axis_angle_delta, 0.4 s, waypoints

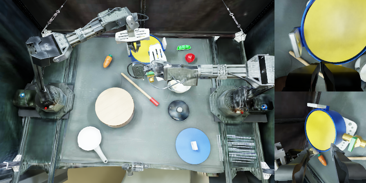R 173 -58 215, 66 17 -74, -68 -28 -67, 41. L 227 31 174, -7 -15 -99, 7 -99 15, 0. Camera -211 12 924, 29 1 -96, 2 -100 0

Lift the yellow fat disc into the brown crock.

right position: 2.8 1.6 -2.0; rotation: 0.44 -0.43 -0.79 9.4; gripper: 4.2
left position: 5.5 -1.7 -1.4; rotation: -0.04 0.09 1.00 13.7
